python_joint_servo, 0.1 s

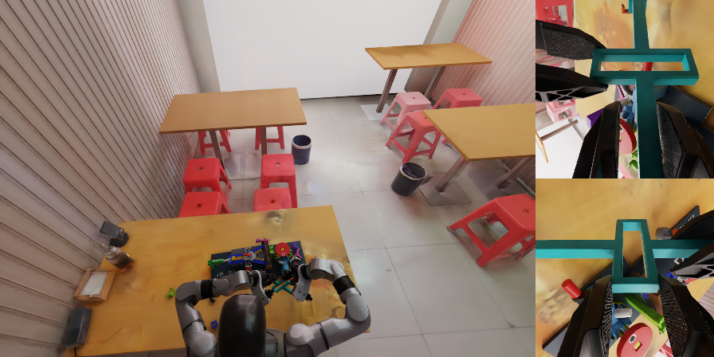R joints -67 -92 62 -3 11 -57 48, 223 -131 155, 6 63 -78, 32 72 61, 30. L joints -78 43 -62 -31 12 14 -56, 227 -80 153, 18 -69 -70, -19 68 -71, 24. Camera -74 -67 1085, 67 -2 -74, -6 -100 -3
right.servo_j([-1.165, -1.610, 1.086, -0.059, 0.184, -0.992, 0.833])
right.gripper.move(0.030)
left.servo_j([-1.357, 0.757, -1.076, -0.537, 0.208, 0.250, -0.974])
left.gripper.move(0.024)

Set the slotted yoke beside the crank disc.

right.servo_j([-1.165, -1.617, 1.086, -0.062, 0.187, -0.979, 0.833])
right.gripper.move(0.016)
left.servo_j([-1.359, 0.772, -1.065, -0.550, 0.195, 0.249, -0.982])
